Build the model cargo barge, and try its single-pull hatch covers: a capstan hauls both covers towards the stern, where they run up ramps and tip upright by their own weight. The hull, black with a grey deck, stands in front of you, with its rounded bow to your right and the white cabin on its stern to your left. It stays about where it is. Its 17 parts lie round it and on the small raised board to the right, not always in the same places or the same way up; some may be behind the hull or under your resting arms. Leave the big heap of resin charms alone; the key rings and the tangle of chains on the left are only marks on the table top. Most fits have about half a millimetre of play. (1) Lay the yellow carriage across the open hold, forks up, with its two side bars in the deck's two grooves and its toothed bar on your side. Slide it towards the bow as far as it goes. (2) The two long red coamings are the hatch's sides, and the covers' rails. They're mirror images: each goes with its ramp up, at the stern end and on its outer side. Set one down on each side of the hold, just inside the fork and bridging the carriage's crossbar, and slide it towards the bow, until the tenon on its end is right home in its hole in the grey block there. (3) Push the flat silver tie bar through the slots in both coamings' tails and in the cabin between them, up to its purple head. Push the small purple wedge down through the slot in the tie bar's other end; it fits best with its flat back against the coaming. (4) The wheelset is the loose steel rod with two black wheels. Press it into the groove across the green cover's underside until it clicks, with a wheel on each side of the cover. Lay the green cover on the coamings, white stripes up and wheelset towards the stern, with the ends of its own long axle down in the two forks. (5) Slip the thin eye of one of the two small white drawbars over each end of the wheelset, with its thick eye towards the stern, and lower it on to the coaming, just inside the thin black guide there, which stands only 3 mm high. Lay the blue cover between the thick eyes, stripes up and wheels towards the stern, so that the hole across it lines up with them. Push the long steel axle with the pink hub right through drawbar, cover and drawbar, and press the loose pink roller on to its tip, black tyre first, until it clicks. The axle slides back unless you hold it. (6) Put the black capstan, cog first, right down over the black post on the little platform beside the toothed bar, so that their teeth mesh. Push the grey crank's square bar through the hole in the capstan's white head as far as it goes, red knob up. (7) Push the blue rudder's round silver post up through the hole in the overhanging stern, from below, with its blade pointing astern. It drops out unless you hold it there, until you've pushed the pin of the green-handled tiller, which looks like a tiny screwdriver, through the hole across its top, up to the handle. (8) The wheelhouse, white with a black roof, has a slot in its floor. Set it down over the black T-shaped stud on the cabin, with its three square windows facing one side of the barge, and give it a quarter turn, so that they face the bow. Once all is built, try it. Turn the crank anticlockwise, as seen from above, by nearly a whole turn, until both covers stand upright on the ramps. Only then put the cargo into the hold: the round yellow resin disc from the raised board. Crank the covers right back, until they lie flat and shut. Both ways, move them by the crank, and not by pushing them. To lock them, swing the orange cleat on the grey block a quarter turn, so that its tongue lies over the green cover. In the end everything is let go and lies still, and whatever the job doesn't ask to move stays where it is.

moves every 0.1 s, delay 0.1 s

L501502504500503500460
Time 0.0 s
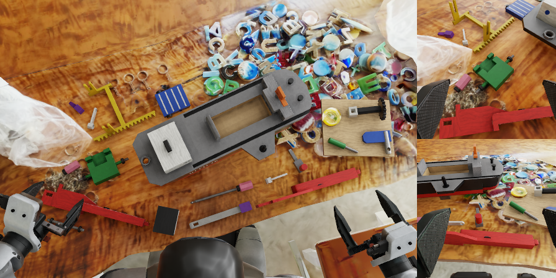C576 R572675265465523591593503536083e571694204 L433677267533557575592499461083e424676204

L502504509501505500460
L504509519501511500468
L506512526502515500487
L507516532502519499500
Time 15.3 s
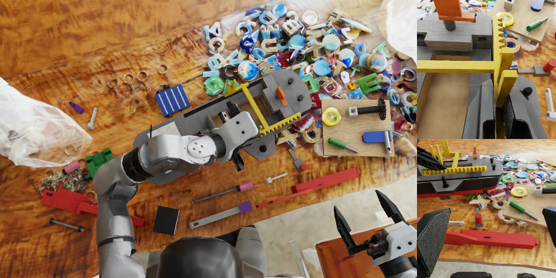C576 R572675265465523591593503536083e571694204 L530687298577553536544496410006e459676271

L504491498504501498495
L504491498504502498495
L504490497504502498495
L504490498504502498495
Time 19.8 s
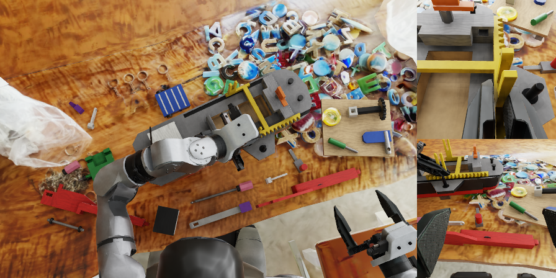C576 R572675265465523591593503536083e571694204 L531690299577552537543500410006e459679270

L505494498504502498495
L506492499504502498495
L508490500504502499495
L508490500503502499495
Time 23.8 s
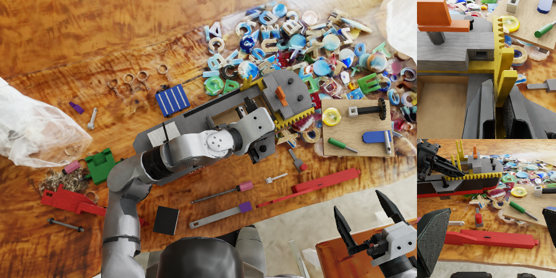C576 R572675265465523591593503536083e571694204 L539691303577552537543500410006e466677272

L503490498503501499495
L504490497502502499495
L504491498503502499495
L504491498502502499495
L503491498502501499495
R505499502 L503491498503501499495
R510498504 L503491498503501499495
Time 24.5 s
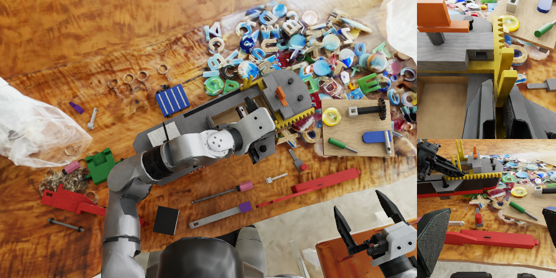C576 R572675265465523591593503536083e572693204 L539691303577552537543500410006e466677272

R515498506 L504491498503502499495
R516498506 L504491497502502499495
R516498506e505488493 L504491497502502498495
R515498505e505487492 L503491498502501499495
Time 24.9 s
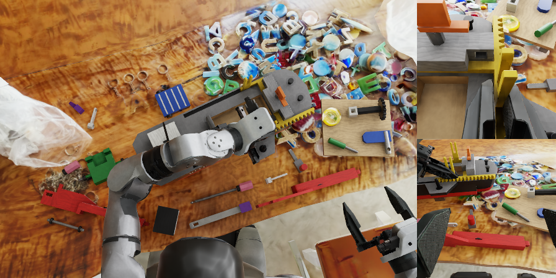C576 R577675267465524591594503535083e573691204 L539691303577552537543500410006e466677272

R512496505 L503491498503501499495
R508496504 L503491498503501499495
R508497503 L504491498503502499495
R508498503 L504491497502502498495
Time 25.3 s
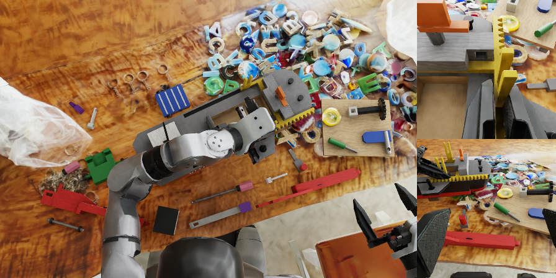C576 R581674268465523591593503536083e575688203 L539691303577552537543500410006e466677272

R509497504 L504491497502502498495
R509498503 L503491498503501499495
R508497503e503491496 L503491498503501499495
R507497503e503491496 L504491498502501499495
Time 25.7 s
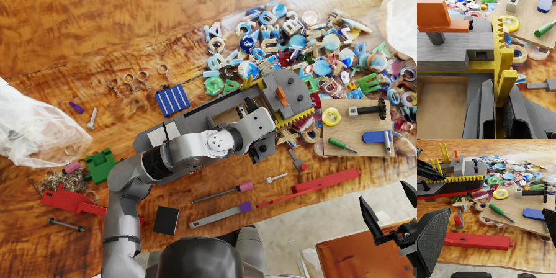C576 R584674269465524591594503535083e576686203 L539691303577552537543500410006e466677272

R505496503 L504491497502502499495
R504496503 L504491497502502499495
R504497502 L504491498502502498495
R504497502 L503491498503501499495
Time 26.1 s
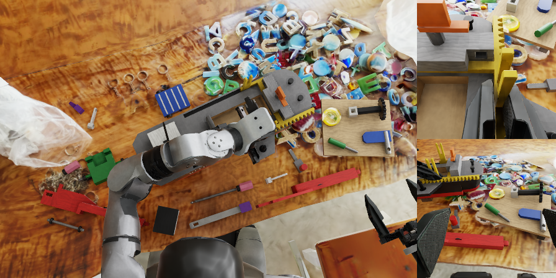C576 R586673270465524591594504535083e577684203 L539691303577552537543500410006e466677272

R504497502 L503491498503501499495
R503497501 L503491498503501499495
R503497501 L504491497502502498495
R504496502e502493497 L504491497502502498495
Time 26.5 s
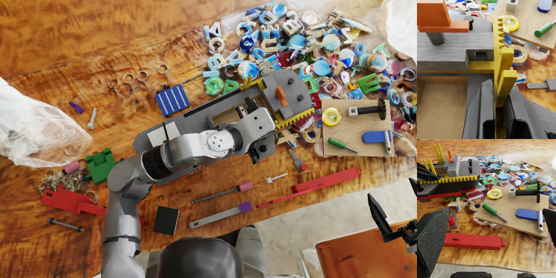C576 R587673270465524591594504535083e577683203 L539691303577552537543500410006e466677272

R504496502e502492497 L504491497502502499495
R503496502 L503491498503501499495
R503495502 L503491498503501499495
R504496502 L504491498502501499495
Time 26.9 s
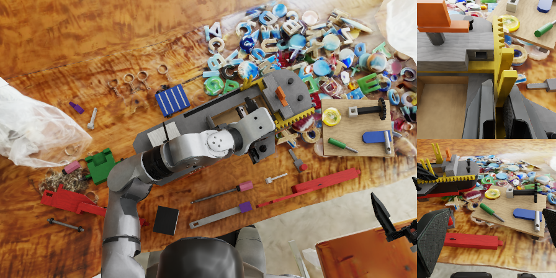C576 R589673271465524591594504535083e578682203 L539691303577552537543500410006e466677272

R503496502 L504491497502502498495
R502497501 L504491497502502498495
R500497501 L504491497502502499495
R500497500 L503491498503501499495
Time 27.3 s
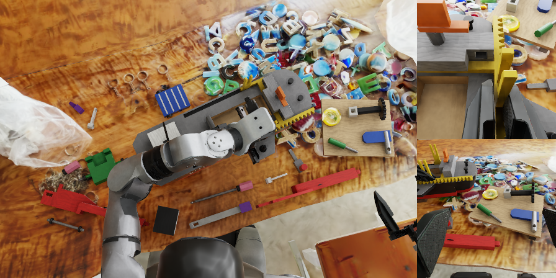C576 R590673271465524591594504535083e578681203 L539691303577552537543500410006e466677272

R500497500 L503491498503501499495
R500496500 L504491498502501499495
R499496500 L504491497502502498495
R499496500 L504491497502502498495
R499496500 L504491498502502499495
R500497500 L503491498503501499495
R500497500 L503491498503501499495
R499496500 L503491498503501498495
R499496500 L504491497502502498495
R499496501 L504491497502502498495
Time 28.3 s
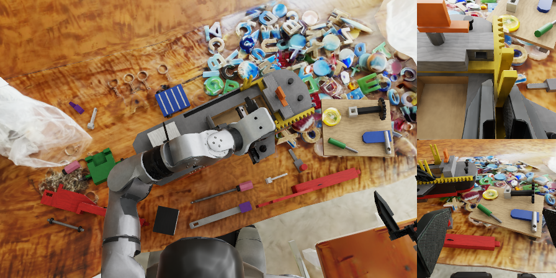C576 R590673271465524591594504535083e578681203 L539691303577552537543500410006e466677272

R500497501 L503491498502501499495
R500497500 L503491498502501499495
R500497500 L503491498502501499516
R500497500 L503491498502502499516
R500496500 L503489497502502498512
R499496500 L502488497503501498500
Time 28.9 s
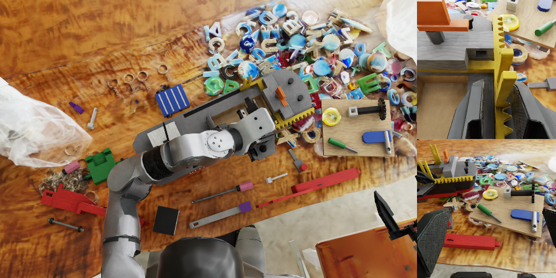C576 R590673271465524591594504535083e578681203 L539691303577552537543500410021e465677272

R499496500 L498484496503501498500
R499496500 L495481494502502498500
R500497500 L492476493
R500497500 L493471492502502499500
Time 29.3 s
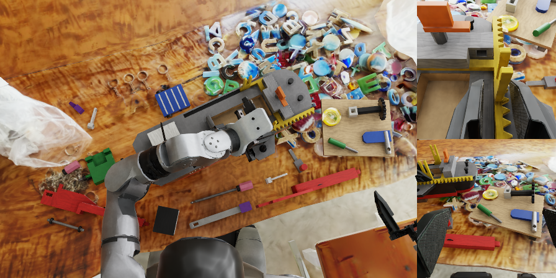C576 R590673272465524591594504535083e578681203 L537689302577552536543500410021e465675272

R500497500 L507464494502503500533
R500497500 L519461497501504502533
R500497500 L530467498499503504520
R500497500 L534477494497504506500
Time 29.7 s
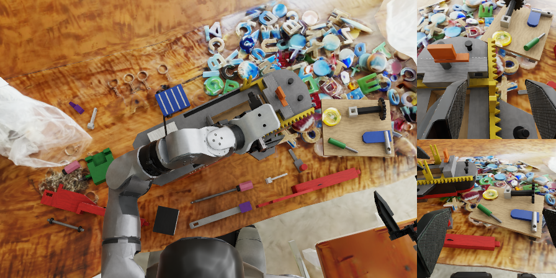C576 R590673272465524591594504535083e578681203 L542677301577553535540503408053e470666273

R500497500 L534484494497503507500
R500497500 L531494490498502508500
R500497500 L530502484498502509500
R500498500 L528505481498503508500
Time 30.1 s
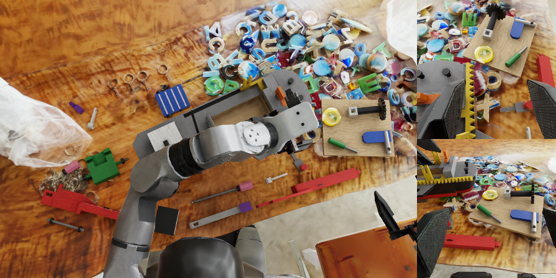C576 R590672272465524591594503535083e578681203 L555675296573562528534502406054e483657270

L522510479498503507500
L518516477499502507500
L516519473499503506500
L513521470499503506500
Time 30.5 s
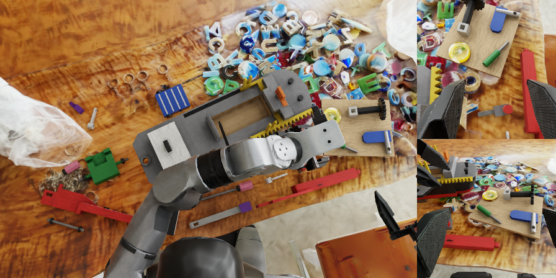C576 R590672271465524591594503535083e578681203 L562681287568570523530502405054e492656265

L510521471499503504500
L508521471499503504500
L505513479500503502500
L505510482501503501500
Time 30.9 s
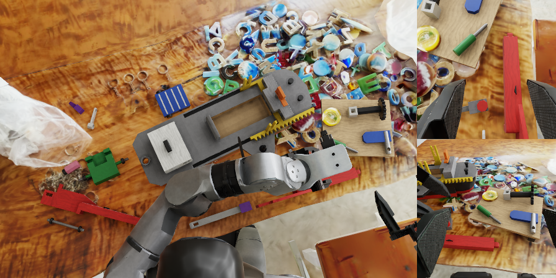C576 R590672272465524591594503535083e578681203 L564689279564574520529501404054e495661264

L504510486
L505511486501503500500
L504508489
L504505491
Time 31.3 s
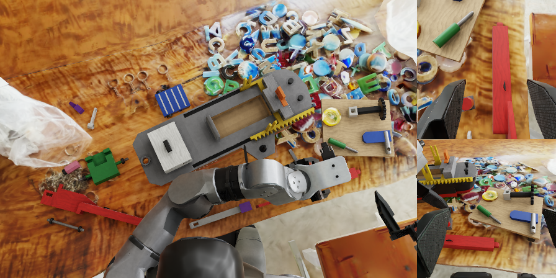C576 R590672272465524591594503535083e578681203 L565694276564575519528501404054e496665264

L504503491501502500500
L504502493
L504503495
L504503497
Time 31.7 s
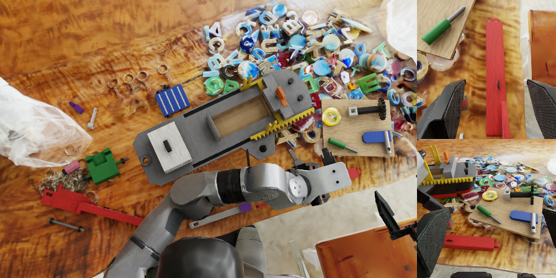C576 R590672272465524591594503535083e578681203 L565696274563575519527501404054e497666263

L504504497
L503502498
L503500498
L503498498
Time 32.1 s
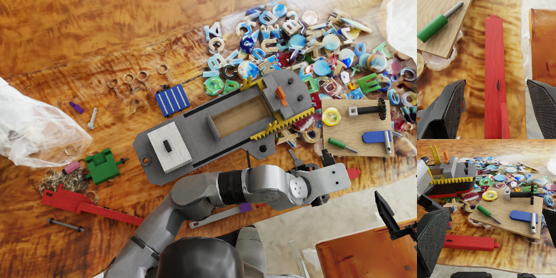C576 R590672272465524591594503535083e578681203 L566698274563575519527501404054e497667263

L503498498
L502498498
L502497498
L502497498
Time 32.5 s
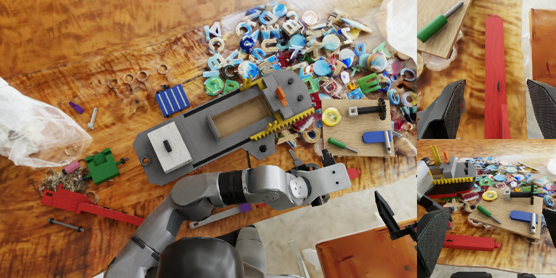C576 R590672272465524591594503535083e578681203 L566698274563575519527501404054e497667263

L502497498
L502497498
L502497498
L502497498
L502497498
L502497498
L502497498
L502497498
L502497498
L501497498
L501498499
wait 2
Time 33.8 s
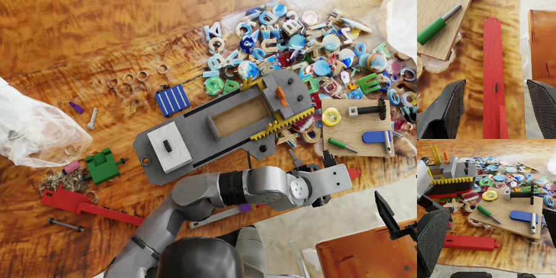C576 R590672272465524591594503535083e578681203 L566698273564575519526502404054e497667263

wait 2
L500503500
L501506501
L502512502499499500500
L503517503498499501500
L502514503
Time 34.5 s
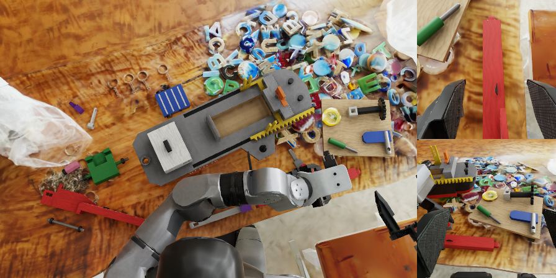C576 R590672272465524591594503535083e578681203 L567700274564575518526501403054e497668262

L502513504
L503512503
L503513502
L502510503
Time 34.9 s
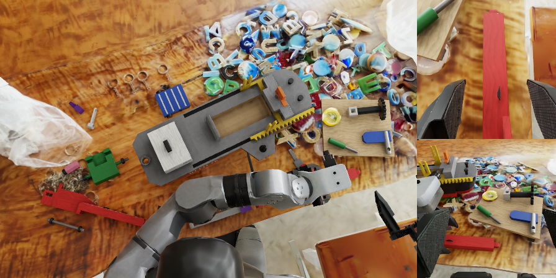C576 R590672272465524591594503535083e578681203 L569704274563575518527501404054e498669262

L501509502
L502509502
L502509502
L502509502
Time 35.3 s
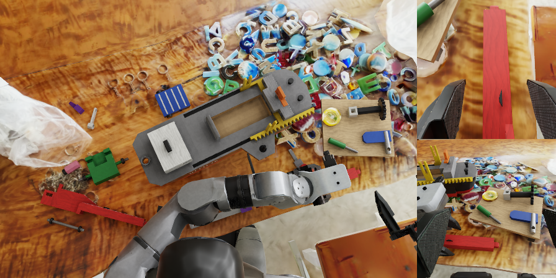C576 R590672272465524591594503535083e578681203 L569707275563575518527501404054e499670261

L501506502
L500506501
L500505501
L500504501
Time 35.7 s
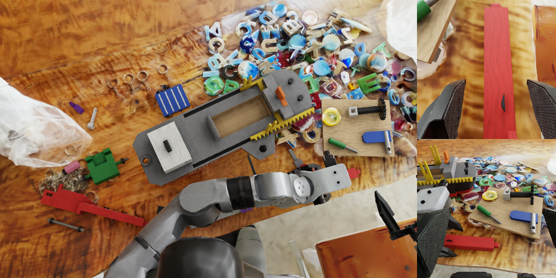C576 R590672272465524591594503535083e578681203 L570708275563575518527501404054e500670260

L500504501
L499503501
L499502501
hold
